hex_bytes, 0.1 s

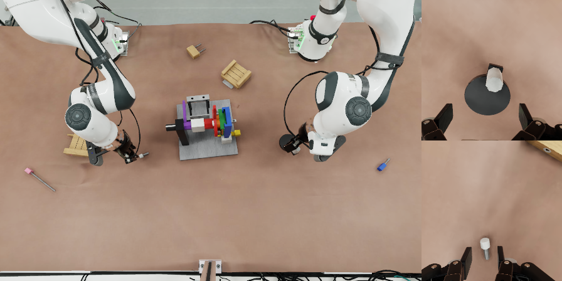R -330 864 268, 5 100 2, -37 0 93, 38. L 310 838 305, -12 98 13, -76 0 -65, 89. Camera 932, -2 94 34, 100 2 0

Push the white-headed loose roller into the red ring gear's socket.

8017F28167FB80677992380E7FD7F480080080001A
